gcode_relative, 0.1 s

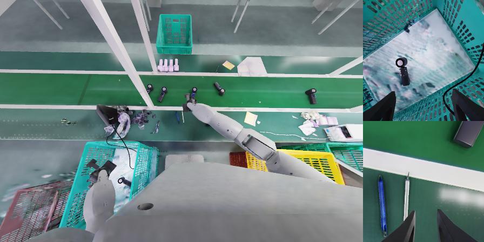R 558 -5 127, 36 7 -93, 19 -98 0, 24. L 84 554 146, 10 42 -90, 83 -54 -16, 62. Base. Camera 162 58 919, 33 -1 -94, 0 -100 1

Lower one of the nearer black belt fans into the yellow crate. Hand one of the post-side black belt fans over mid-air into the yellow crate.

T1 G91 G1 X0.0 Y0.0 Z0.0 A0.0 B0.0 C0.0 S24.6
T2 G91 G1 X0.0 Y0.0 Z0.0 A0.0 B0.0 C0.0 S62.9
M100 (base) 4.9 -1.1 -0.6
